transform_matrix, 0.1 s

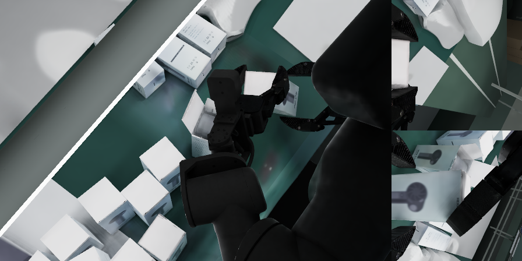R 192 -131 199, 80 31 -52, 50 -83 27, 87. L 249 -117 270, 23 -88 -42, -84 -40 37, 68. Camera 87 313 1254, 19 -24 -95, -79 -61 0
right matrix: 0.342 0.495 0.798 0.192 0.469 -0.827 0.312 -0.131 0.814 0.268 -0.515 0.199; gripper: 0.087
left matrix: 0.494 -0.840 0.226 0.249 -0.269 -0.395 -0.878 -0.117 0.827 0.373 -0.421 0.270; gripper: 0.068

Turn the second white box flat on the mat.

right matrix: 0.348 0.497 0.795 0.196 0.470 -0.826 0.310 -0.129 0.811 0.265 -0.521 0.195; gripper: 0.082
left matrix: 0.494 -0.839 0.227 0.249 -0.267 -0.395 -0.879 -0.117 0.827 0.374 -0.419 0.270; gripper: 0.064
